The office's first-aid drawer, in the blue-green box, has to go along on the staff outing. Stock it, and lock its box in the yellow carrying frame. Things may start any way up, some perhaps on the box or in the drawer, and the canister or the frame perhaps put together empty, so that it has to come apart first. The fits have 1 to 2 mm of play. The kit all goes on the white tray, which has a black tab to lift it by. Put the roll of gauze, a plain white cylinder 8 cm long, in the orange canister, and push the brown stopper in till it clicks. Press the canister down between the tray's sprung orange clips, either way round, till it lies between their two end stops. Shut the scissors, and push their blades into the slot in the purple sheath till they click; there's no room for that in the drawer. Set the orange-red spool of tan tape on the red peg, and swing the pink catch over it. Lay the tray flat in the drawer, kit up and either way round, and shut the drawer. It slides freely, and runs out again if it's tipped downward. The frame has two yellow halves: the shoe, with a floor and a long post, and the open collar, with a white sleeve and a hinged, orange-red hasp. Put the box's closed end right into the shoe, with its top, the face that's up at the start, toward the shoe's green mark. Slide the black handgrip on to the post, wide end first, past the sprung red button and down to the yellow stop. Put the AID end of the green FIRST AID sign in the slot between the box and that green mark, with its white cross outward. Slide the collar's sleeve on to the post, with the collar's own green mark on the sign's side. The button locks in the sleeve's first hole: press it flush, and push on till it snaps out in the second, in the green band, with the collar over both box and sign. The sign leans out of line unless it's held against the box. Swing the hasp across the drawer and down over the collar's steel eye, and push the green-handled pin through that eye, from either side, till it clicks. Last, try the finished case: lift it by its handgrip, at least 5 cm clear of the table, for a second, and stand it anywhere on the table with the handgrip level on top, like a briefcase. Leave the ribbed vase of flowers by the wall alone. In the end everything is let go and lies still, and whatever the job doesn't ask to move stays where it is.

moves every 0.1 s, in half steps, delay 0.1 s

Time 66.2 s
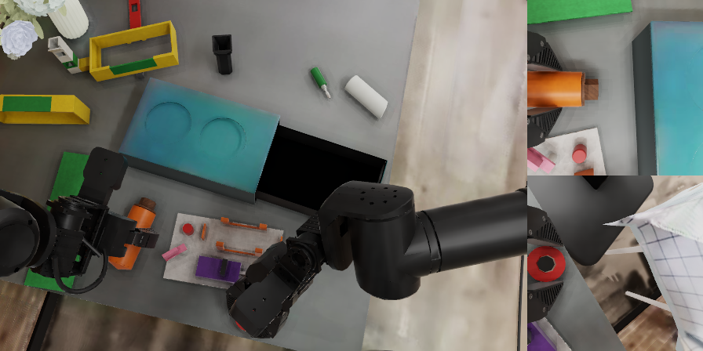C572 R492720261465587464428500569043e599644281 L445720299507598520594501465043e397626226

R494450504 L500448504
R492428510500504500490 L500422506
R469416542501514503490 L489406534512516496490
R451416565501520503490 L479404554520532493490
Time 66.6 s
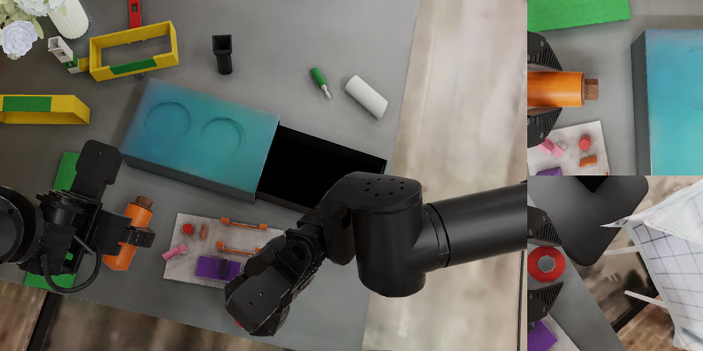C572 R491710263465587464430501571043e598640282 L444710299508598519593500462043e396623225

R436434589502528501490e449496510 L468400576527544491490
R427450598502532501490e438506506 L467404586532556489490
R423478594499536502490 L467412579530558488490
R424496597499538502490 L465414572528558489490
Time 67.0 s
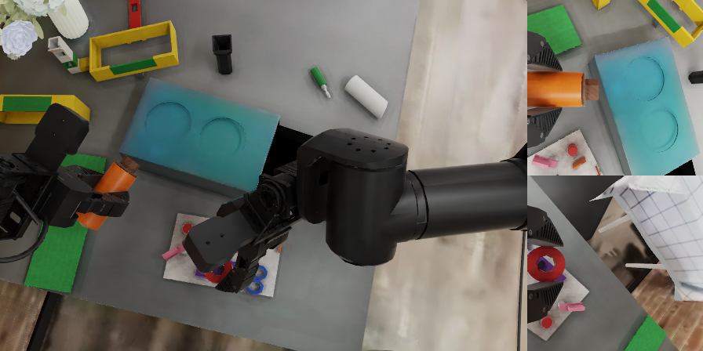C572 R479698281459587474446500584043e588639284 L439694313522592531578503438043e395620221

R434528588499534502490 L470436550519544495490
R441550580501530503490 L476464529511524498490
R466558545499518502490 L489486513505508498490
R485550511497506501490 L493494506
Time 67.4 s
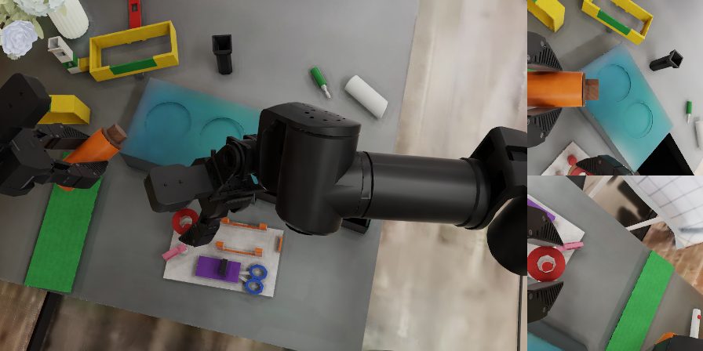C572 R466704299453587485467499594043e576642283 L435684321534587535560508420043e395619219

R497536501 L497496503
R500524500 L497496503
R498510499 L497496503
R498506499 L497496503
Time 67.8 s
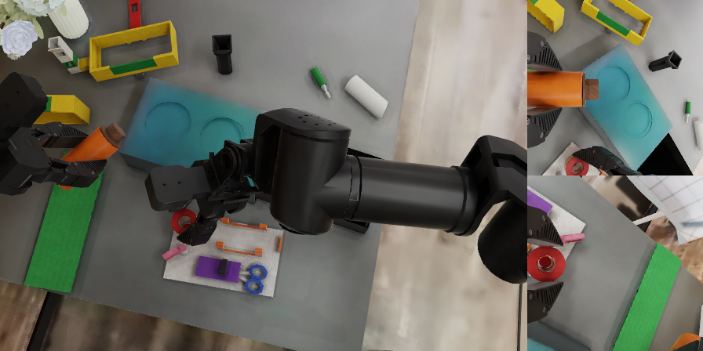C572 R465710300452587485468499595043e575645281 L435684321535587535560508420043e395619219

L499496502
L499496502
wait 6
R501508498
R501516496
R501522496
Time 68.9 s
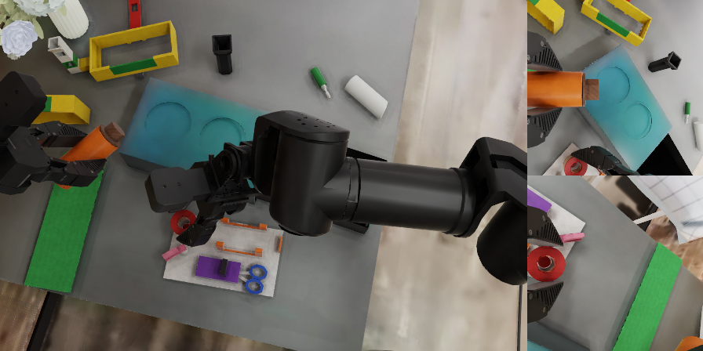C572 R465711300452587485468499595043e574646281 L435683322534587535560508420043e395619219

R503524499
R502522501
R500520500
R500510500500500500517
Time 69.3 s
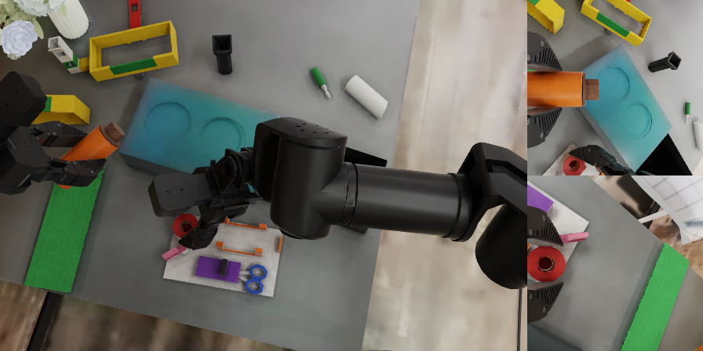C572 R465716299452587485468499595043e574648280 L435683322534587535560508420043e395619219

R501504498500500500517
R500500500500500500514
R500500500500500500506
hold
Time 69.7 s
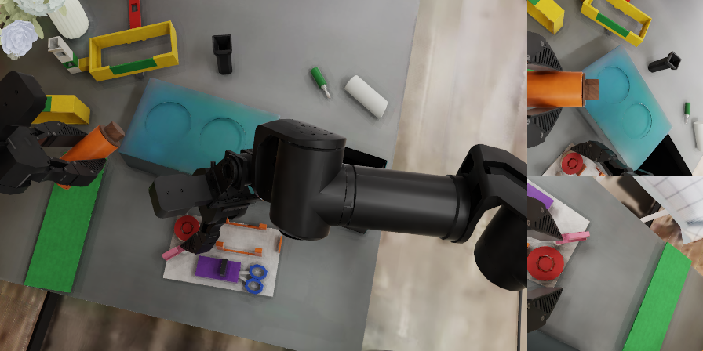C572 R465717299452587485468499595058e574648280 L435683322534587535560508420043e395619219

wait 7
R504488501
R506476502
R507456505
R509442505
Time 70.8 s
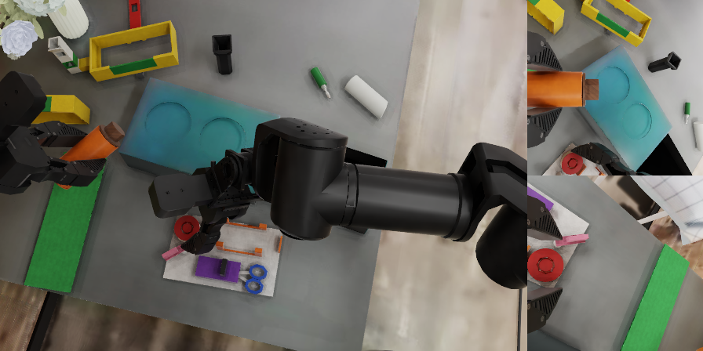C572 R466714299453587484468500595059e575648280 L435683322534587535560508420043e395619219

R496418483498502510500
R482402459494502521500
R467460429490502532500
R462528410487506538500
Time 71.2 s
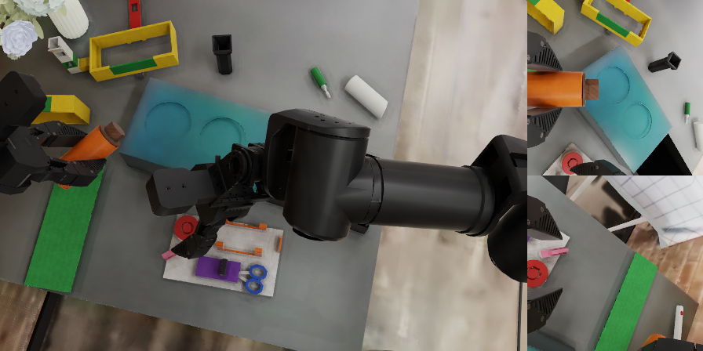C572 R463699293443581483469498595059e579647281 L435683322534587535560508420043e395619219

R483572427485504522460
R496570462491502507460
R497550501497502501460
R497536507498500499468
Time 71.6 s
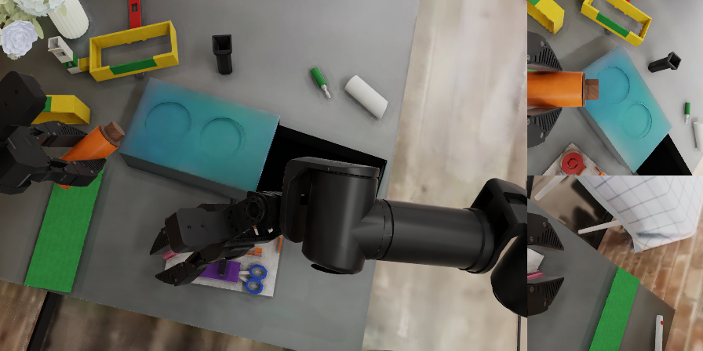C572 R458709283432570480472499596027e584661273 L435683322534587535560508420043e395619219

R491518518500500500480
R487518516499500497491
R486508525
R488498532
